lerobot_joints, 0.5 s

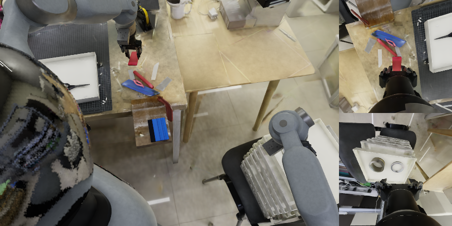R joints -19 40 -27 97 -63 18 -79, 586 -366 100, 48 -31 -82, 54 84 0, 101. L joints 144 59 -56 -54 1 -40 32, 641 395 59, 13 6 -99, -45 89 -1, 39. Camera 9 -168 950, 45 26 -86, 51 -86 0
{"right_j1.pos": -18.6, "right_j2.pos": 40.2, "right_j3.pos": -26.9, "right_j4.pos": 96.5, "right_j5.pos": -63.1, "right_j6.pos": 17.6, "right_j7.pos": -79.3, "right_grip.pos": 99, "left_j1.pos": 144.5, "left_j2.pos": 59.0, "left_j3.pos": -55.6, "left_j4.pos": -53.9, "left_j5.pos": 0.9, "left_j6.pos": -39.5, "left_j7.pos": 32.1, "left_grip.pos": 39}

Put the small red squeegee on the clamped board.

{"right_j1.pos": -18.6, "right_j2.pos": 40.2, "right_j3.pos": -26.9, "right_j4.pos": 96.5, "right_j5.pos": -63.1, "right_j6.pos": 17.6, "right_j7.pos": -79.3, "right_grip.pos": 100, "left_j1.pos": 142.6, "left_j2.pos": 58.5, "left_j3.pos": -55.2, "left_j4.pos": -55.1, "left_j5.pos": 0.3, "left_j6.pos": -40.1, "left_j7.pos": 33.6, "left_grip.pos": 0}
